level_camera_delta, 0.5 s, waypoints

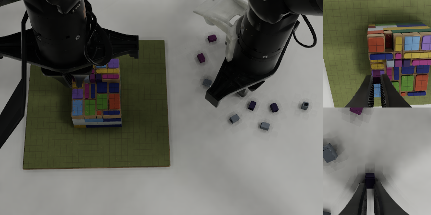R 142 667 339, -1 100 -1, 70 1 72, 6. L -85 602 313, 1 100 0, 100 -1 4, 6. Camera 680, 4 91 41, 100 -4 0

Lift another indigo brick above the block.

R500473501500500500495 L499497498499500501496
